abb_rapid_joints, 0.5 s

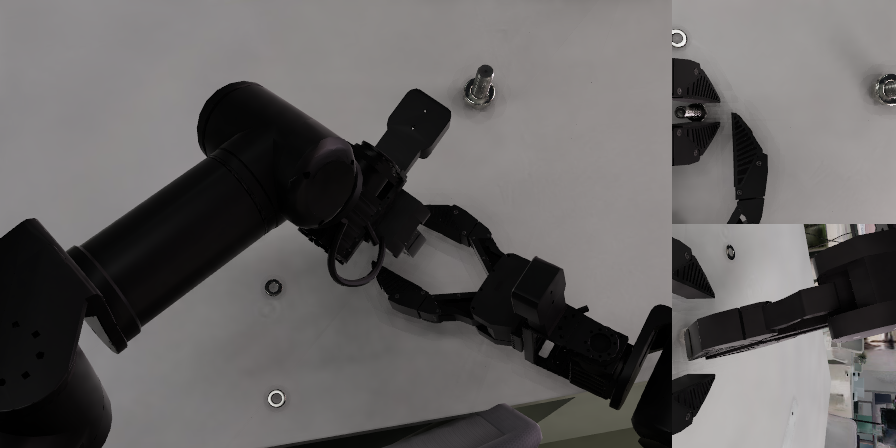R joints -19 -51 63 -98 -42 -13 -2, 476 -65 27, 68 68 -29, 71 -71 0, 72. L joints -82 10 -92 -67 105 65 25, 487 -64 28, 16 -18 -97, -75 -67 0, 18. Camera 158 59 1033, 33 -6 -94, -17 -98 0
T_ROB_R: MoveAbsJ [-19.0,-51.2,62.9,-97.8,-42.1,-12.9,-2.5], vmax, fine, tool0;
T_ROB_R: g_MoveTo 71.9;
T_ROB_L: MoveAbsJ [-81.8,10.2,-91.7,-66.7,104.5,65.1,24.9], vmax, fine, tool0;
T_ROB_L: g_MoveTo 18.3;

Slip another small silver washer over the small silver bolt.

T_ROB_R: MoveAbsJ [-19.0,-51.3,62.8,-98.3,-42.3,-12.6,-2.5], vmax, fine, tool0;
T_ROB_R: g_MoveTo 72.5;
T_ROB_L: MoveAbsJ [-83.1,10.5,-90.8,-67.4,107.0,66.5,26.8], vmax, fine, tool0;
T_ROB_L: g_MoveTo 32.4;
